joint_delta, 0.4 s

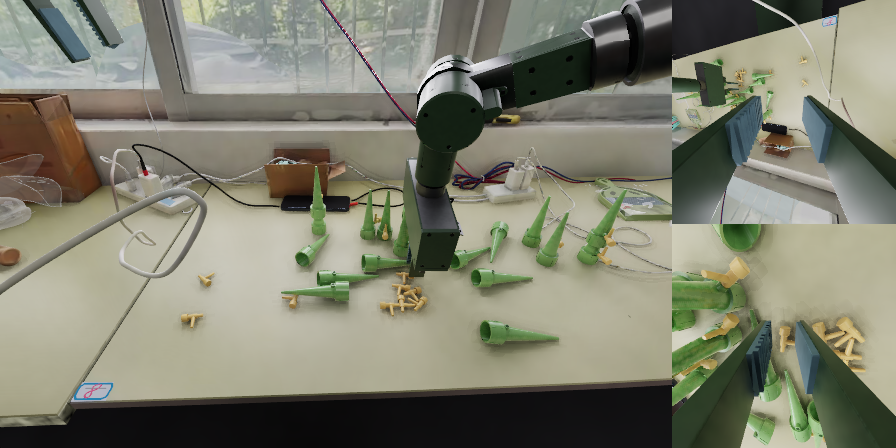R joints 45 90 -28 -93 -53 -68 -12, 525 -125 35, 17 -4 -98, -98 4 -17, 21. L joints -73 70 58 -63 8 -104 -21, 498 249 353, 0 -33 -94, 6 94 -33, 37. Torso joints 371. Base. Head 0 34. Camera 131 -2 377, 83 1 -56, 1 -100 -1

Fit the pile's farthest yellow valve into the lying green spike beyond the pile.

R508504483484502528569501 L500500500500500500500499
